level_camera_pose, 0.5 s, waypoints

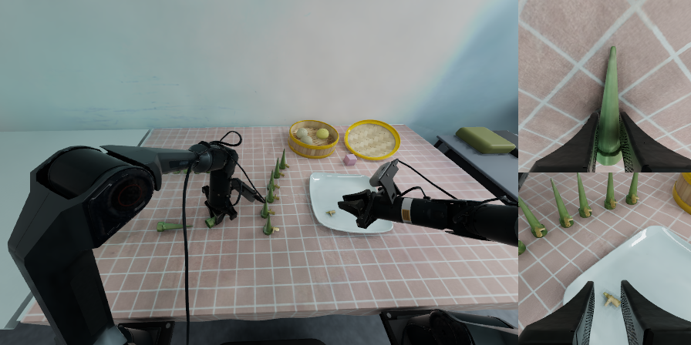R 243 414 280, -56 60 57, 71 1 70, 23. L -134 500 279, -20 96 -21, 71 -1 -70, 18. Camera 515, 0 72 69, 100 0 0
R561603320444560557571501570023 L467625320480596479571499430018

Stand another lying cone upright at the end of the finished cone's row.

L466618323493600502575507434000
